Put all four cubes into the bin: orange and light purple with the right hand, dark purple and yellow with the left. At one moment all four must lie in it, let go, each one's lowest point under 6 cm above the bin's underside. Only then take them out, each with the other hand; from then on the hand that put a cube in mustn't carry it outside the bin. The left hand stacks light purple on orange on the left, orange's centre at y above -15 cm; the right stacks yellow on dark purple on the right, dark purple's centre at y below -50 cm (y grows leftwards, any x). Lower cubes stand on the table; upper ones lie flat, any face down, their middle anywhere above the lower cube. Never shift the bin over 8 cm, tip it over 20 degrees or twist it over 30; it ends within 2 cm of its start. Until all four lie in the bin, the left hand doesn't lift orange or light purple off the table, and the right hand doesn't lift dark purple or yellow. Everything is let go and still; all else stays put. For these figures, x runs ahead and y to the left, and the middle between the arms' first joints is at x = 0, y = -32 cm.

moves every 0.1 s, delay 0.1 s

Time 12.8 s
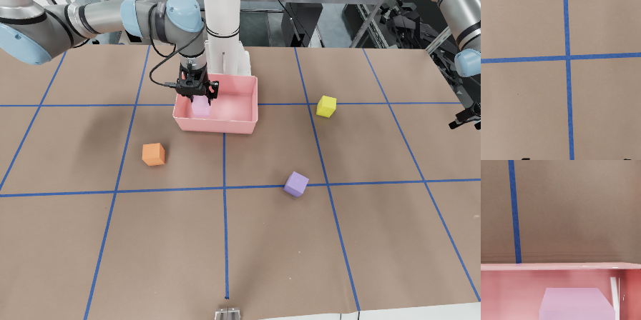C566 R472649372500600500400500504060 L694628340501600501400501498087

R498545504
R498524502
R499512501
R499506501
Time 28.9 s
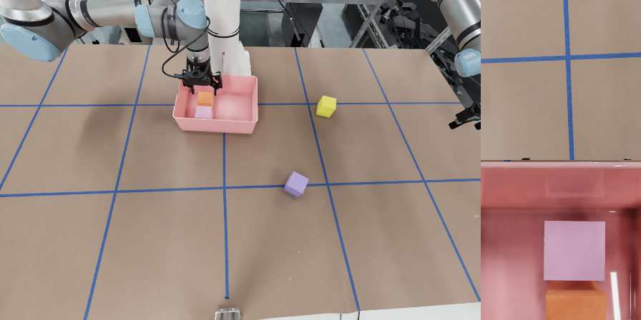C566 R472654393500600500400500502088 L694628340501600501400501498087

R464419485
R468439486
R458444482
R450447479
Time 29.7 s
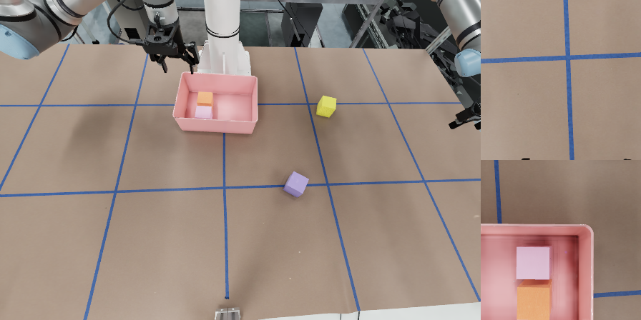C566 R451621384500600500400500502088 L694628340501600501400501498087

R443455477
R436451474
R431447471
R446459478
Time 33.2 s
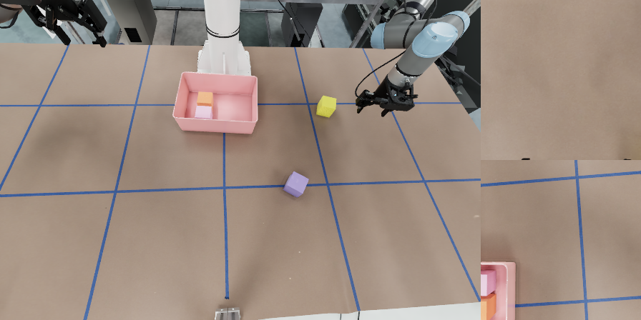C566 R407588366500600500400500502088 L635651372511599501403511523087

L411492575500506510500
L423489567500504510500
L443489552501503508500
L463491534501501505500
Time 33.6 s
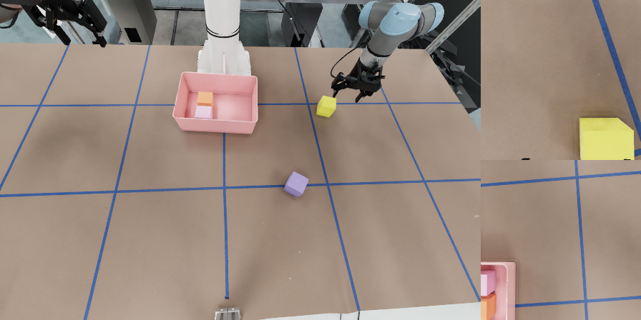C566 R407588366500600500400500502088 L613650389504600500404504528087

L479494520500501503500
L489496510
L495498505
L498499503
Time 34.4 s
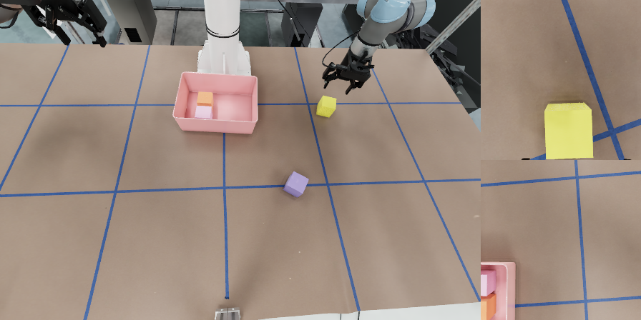C566 R407588366500600500400500502088 L606648396500600500404500529087

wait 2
L500506498
L500512497501499500500
L500518496
L499516496
L498517496
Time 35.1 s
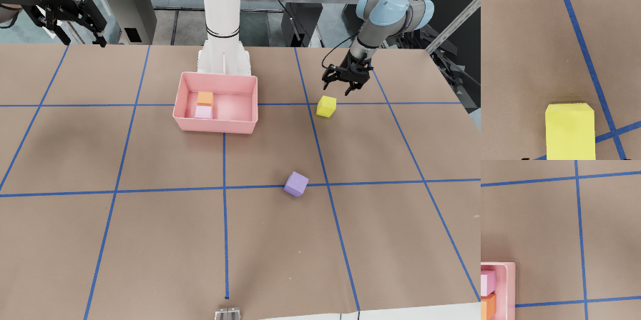C566 R407588366500600500400500502088 L606650396500600500404500529087

L498518496
L498518496500499500500
L498518497
L498517497
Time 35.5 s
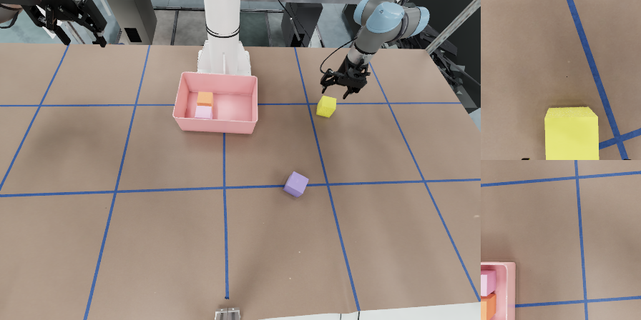C566 R407588366500600500400500502088 L606654395500600500404500528087

L498516497500499500500
L498515497
L498514497
L498513497
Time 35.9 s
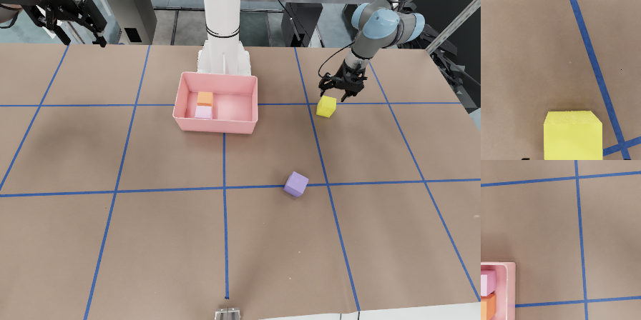C566 R407588366500600500400500502088 L606658394500600501404500527087

L499512497500499500500
L499510498
L499509498
L498508498
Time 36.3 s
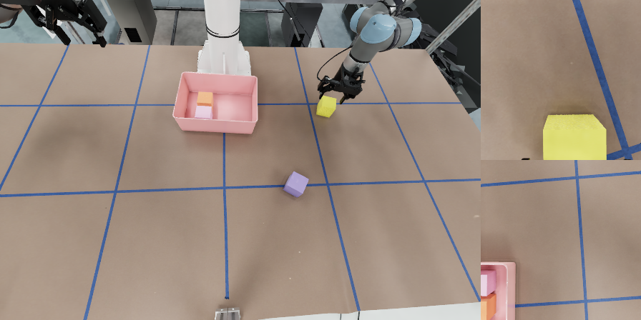C566 R407588366500600500400500502088 L606661394500600501404500527087

L498508498
L498507498
L498507499
L498506499
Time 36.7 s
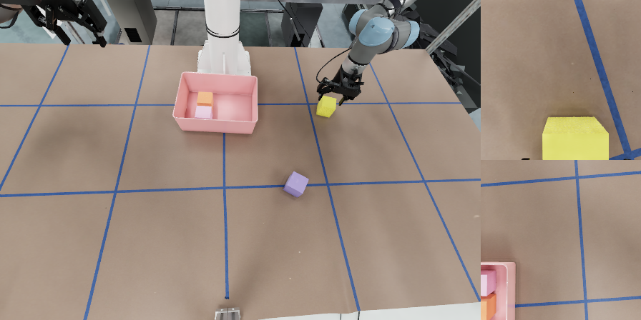C566 R407588366500600500400500502088 L606662394500600501403500526087

L499506499
L499505499
L499505499
L498505499500499501500
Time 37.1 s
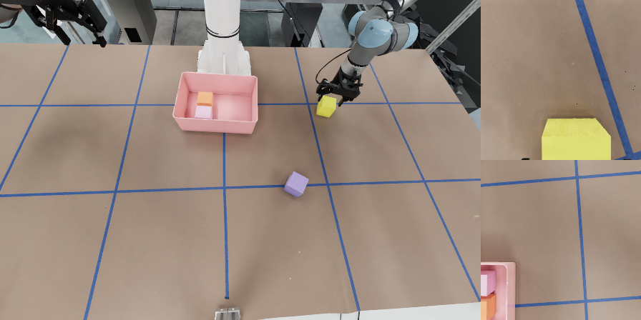C566 R407588366500600500400500502088 L606664393500600501403500526087

L498505499
L498505498
L498505499
L498505499
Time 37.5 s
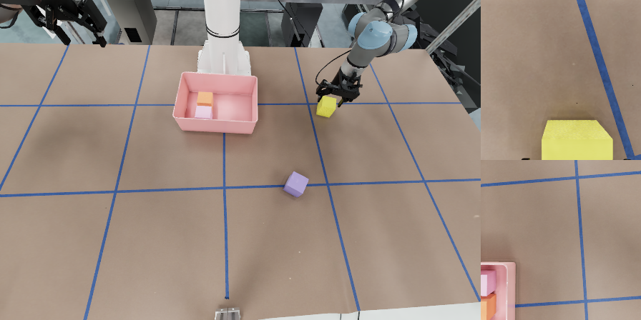C566 R407588366500600500400500502088 L606665393500600500403500526087

L499504499
L499504499
L499503499
L498503499
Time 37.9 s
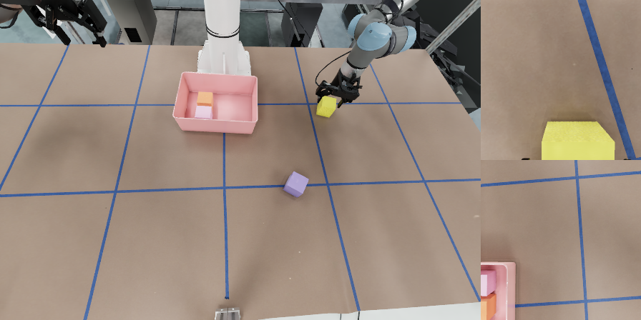C566 R407588366500600500400500502088 L606666393500600500403500525087

L498502499
L498501499
L498501500
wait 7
L501500500500500500460
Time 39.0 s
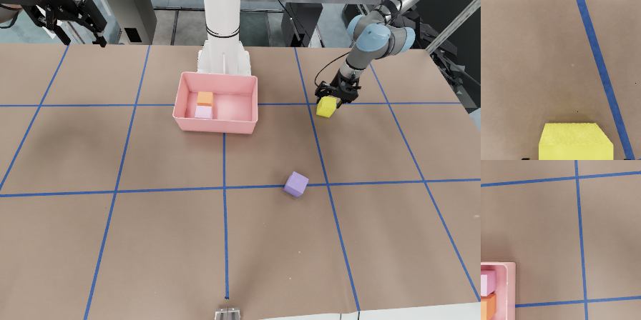C566 R407588366500600500400500502088 L605666393500600501403499525087

L501499500500500500460
L501499500500500500460
hold
L501499500500500500460
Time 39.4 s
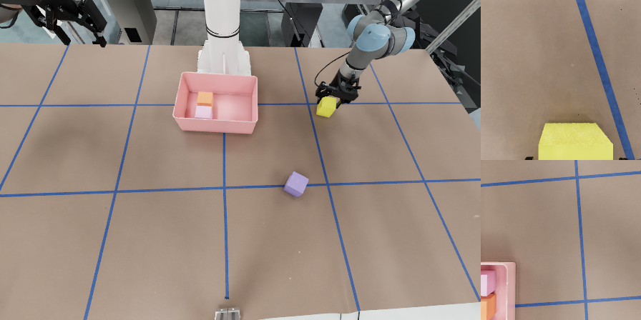C566 R407588366500600500400500502088 L605666393499600501403499525074

L501499500500500500460
L498488499500500500460
L495478498500500500460
L479463496500498499460
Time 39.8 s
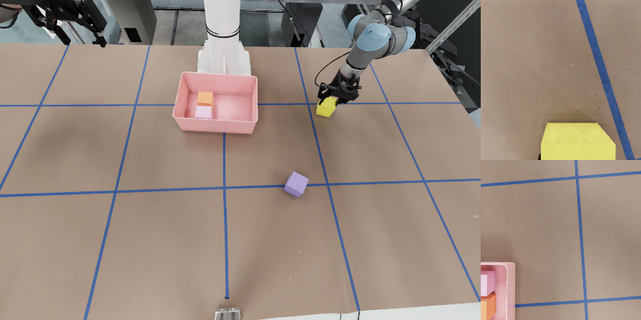C566 R407588366500600500400500502088 L605665393499600501403499525058

L464451493500497499490
L448444491500495499490
L436440488500494500490
L448454490500495500490
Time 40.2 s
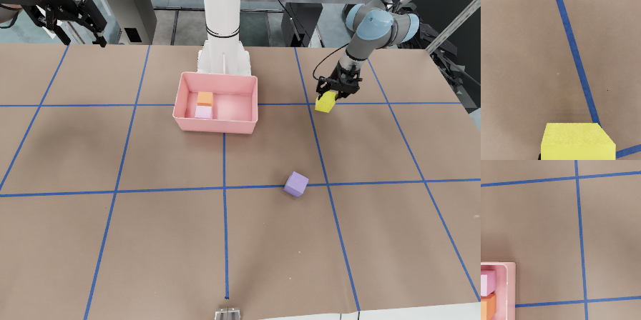C566 R407588366500600500400500502088 L598655391500600501403500523058

L444454490500495500490
L441454489499495500490
L434451488499495500490
L428448487499494500490
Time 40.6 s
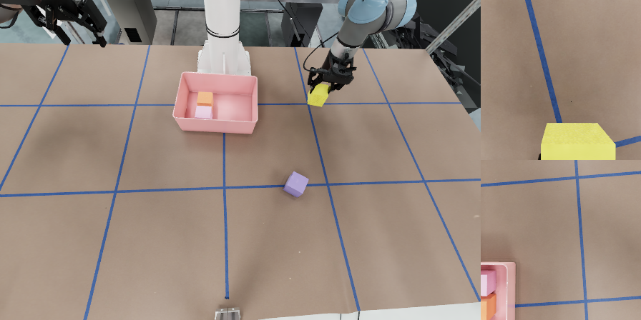C566 R407588366500600500400500502088 L584643389500600501402500519058

L443459489500496500490
L441458489500495500490
L439457489500495500490
L438457489500495501490
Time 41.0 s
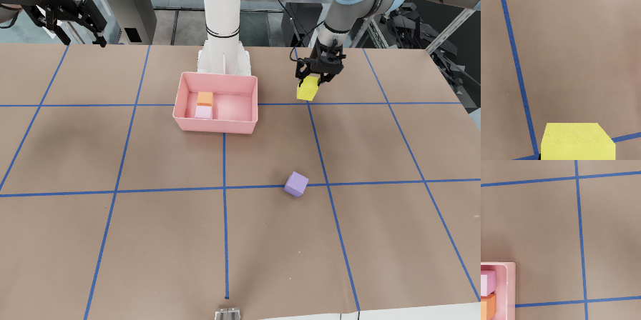C566 R407588366500600500400500502088 L569633386501600500401500515058

L438457489500495501490
L453468492500496501490
L468478494
L482487497
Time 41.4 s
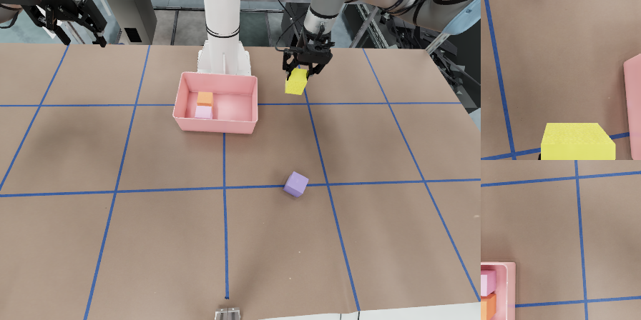C566 R407588366500600500400500502088 L554622383500600500401500511058

L490493498
L495497499
L497498499
hold
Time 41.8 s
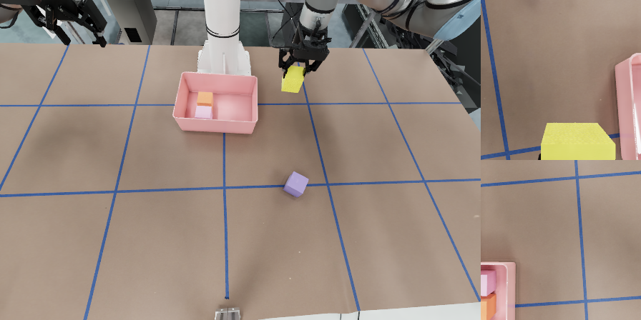C566 R407588366500600500400500502088 L552621383500600500400500510058

hold
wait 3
L494505498
L476514492
L449526484500498499490
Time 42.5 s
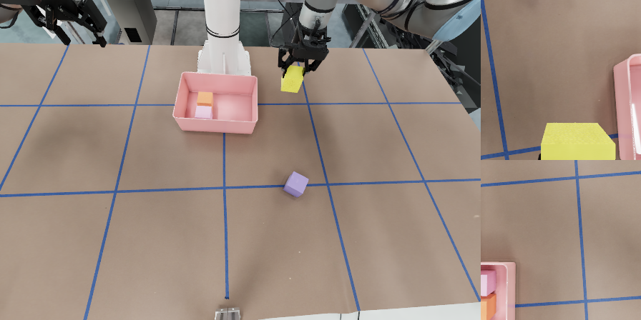C566 R407588366500600500400500502088 L551621382500600500400500510058

L419536477500497499490
L392542473500495500490
L373541472500495500490
L397530480500496500490
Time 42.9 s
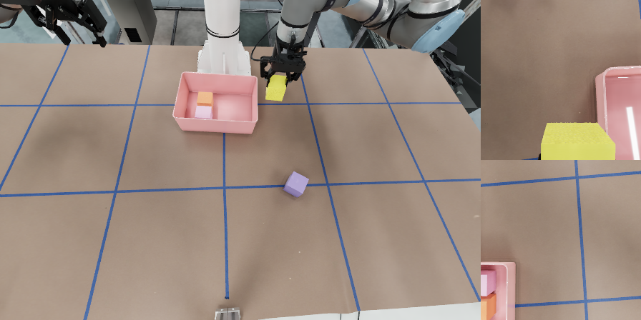C566 R407588366500600500400500502088 L535629377500600500400500507058

L396523483500496500490
L406516488500496500490
L421511491500497500490
L443506495
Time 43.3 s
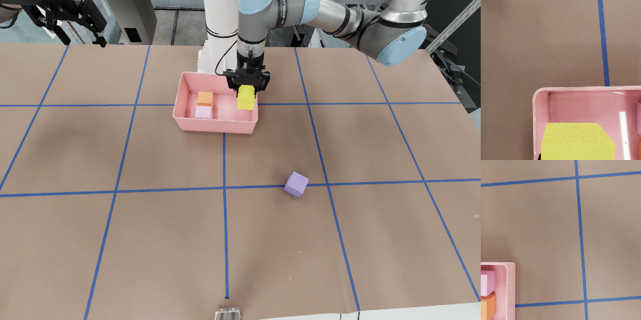C566 R407588366500600500400500502088 L507636372500600500400500503058

L464503498
L481501499
L490501500
L495500501
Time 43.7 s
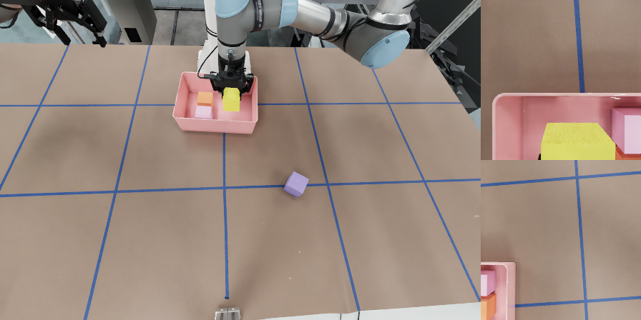C566 R407588366500600500400500502088 L499636371500600500400500502058

L497500501
hold
hold
hold
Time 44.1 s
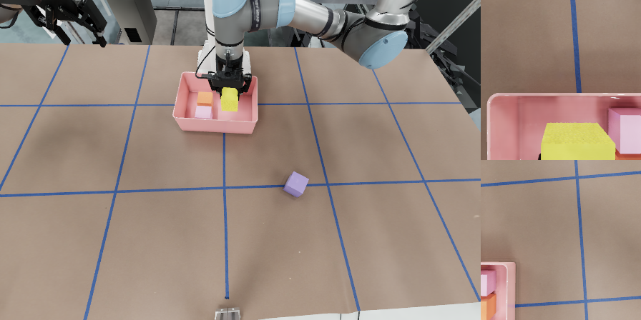C566 R407588366500600500400500502088 L498636371500600500400500502058

hold
hold
hold
hold
L502501500
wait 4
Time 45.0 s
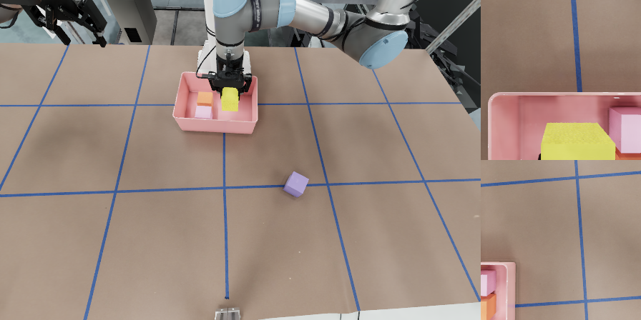C566 R407588366500600500400500502088 L498637372500600500400500502058

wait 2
L498516499
L496554498
L498592499
L500602502
L502583503
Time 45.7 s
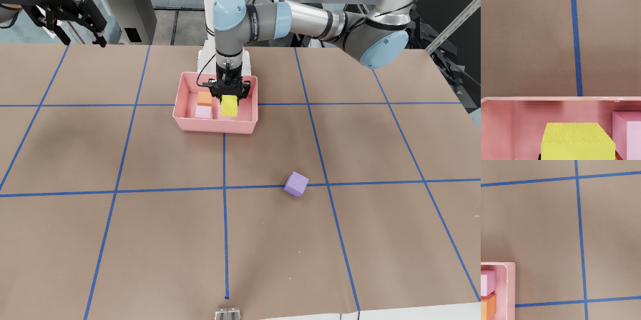C566 R407588366500600500400500502088 L497647371500600500400500502058

L503556503
L502531503
L501516502
L501507501
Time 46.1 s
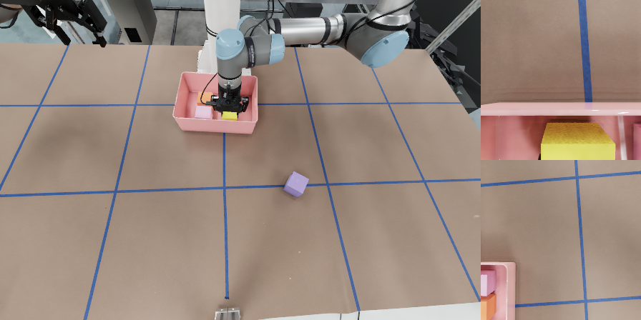C566 R407588366500600500400500502088 L498663371500600500400500502058

hold
L500496500
L500494500
L499494500
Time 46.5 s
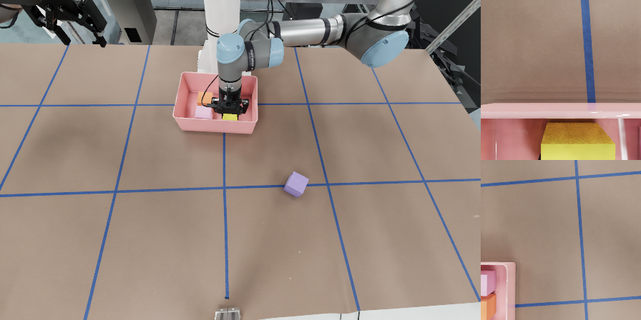C566 R407588366500600500400500502088 L498665372500600500400500502058

L499494500
L499496499
L498497499
L498498499
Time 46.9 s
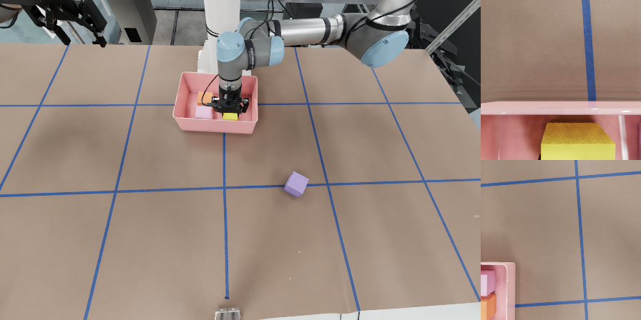C566 R407588366500600500400500502088 L498664372500600500400500502058

L499499499
hold
hold
hold
L500501500500500500529
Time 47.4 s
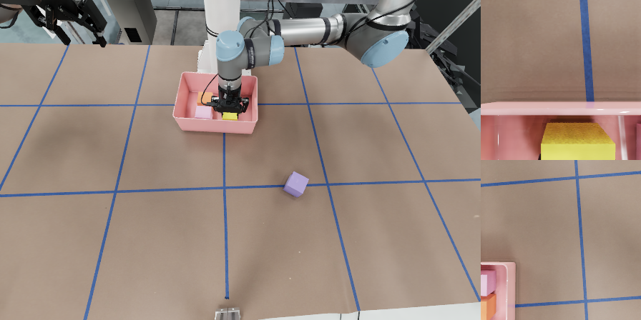C566 R407588366500600500400500502088 L498664372500600500400500502058

L500501500500500500529
L501490500500500500529
L501479500500500500529
L509460491501503499529
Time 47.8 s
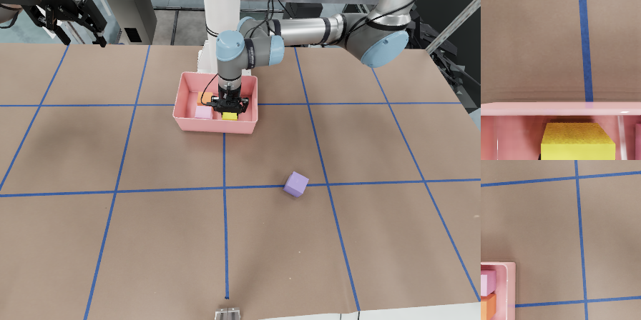C566 R407588366500600500400500502088 L498663372500600500400500502065

L517445481502506499516
L528438469503510499500
L536436459504512499500
L543438453505514499500
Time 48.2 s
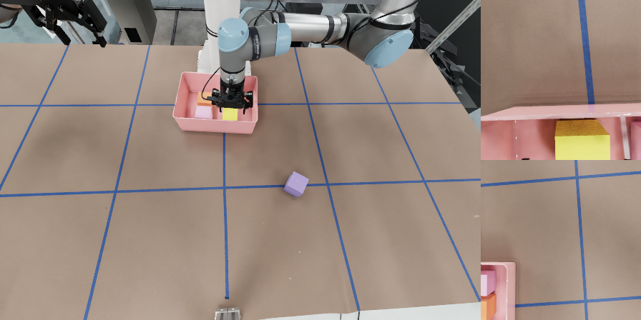C566 R407588366500600500400500502088 L502650366501600502400501508087

L547440449506515498500
L537455460505511499500
L534460463504510499500
L532464465504510499500
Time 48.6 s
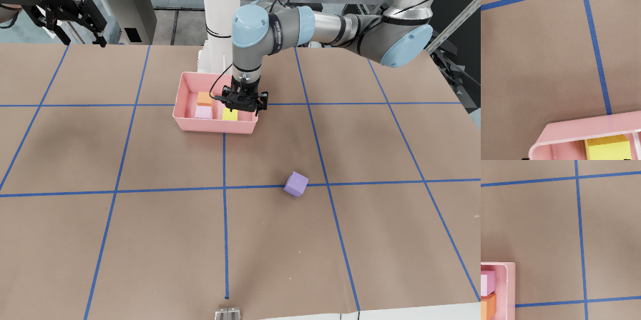C566 R407588366500600500400500502088 L512639356502600506402501518087

L524473474503507499500
L517481482502505499500
L509489490501503500500
L504494495
